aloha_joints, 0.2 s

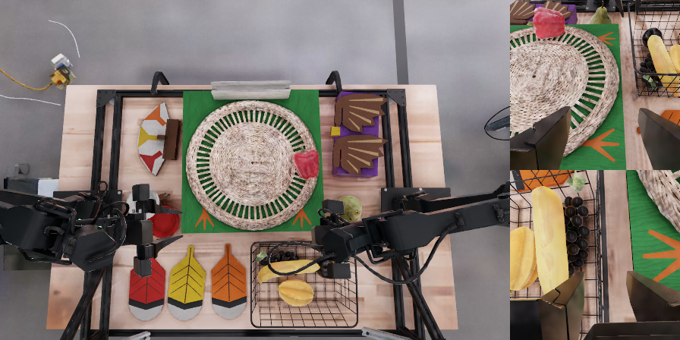R joints 14 72 53 -42 -3 18, -83 -165 157, -18 45 -87, 98 0 -20, 27. L joints -16 54 56 -40 -17 -9, -35 164 274, 7 -80 -59, -100 -5 -6, 45. Camera -2 -3 920, 13 -1 -99, 0 -100 1
[-0.282, 0.942, 0.985, -0.700, -0.300, -0.162, 0.57, 0.238, 1.249, 0.933, -0.741, -0.058, 0.306, 0.34]

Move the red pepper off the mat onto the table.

[-0.226, 0.835, 0.959, -0.731, -0.235, -0.121, 0.58, 0.238, 1.249, 0.933, -0.741, -0.058, 0.306, 0.34]
